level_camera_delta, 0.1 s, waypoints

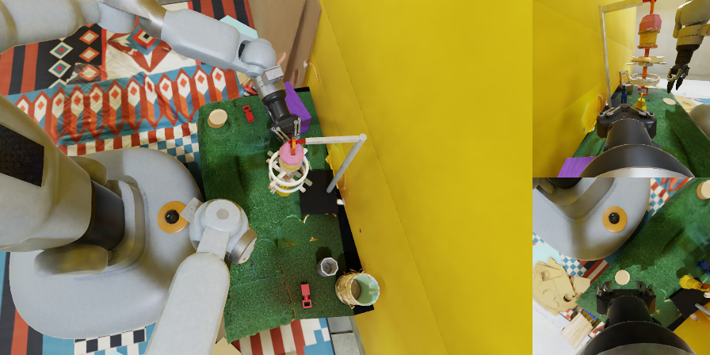R -74 780 94, 1 100 0, 58 0 82, 72. L 91 756 327, 37 35 -86, -92 0 -40, 2. Camera 848, 0 94 35, 100 0 0

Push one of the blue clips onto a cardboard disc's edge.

R500500500500500501501 L496500496499492500498
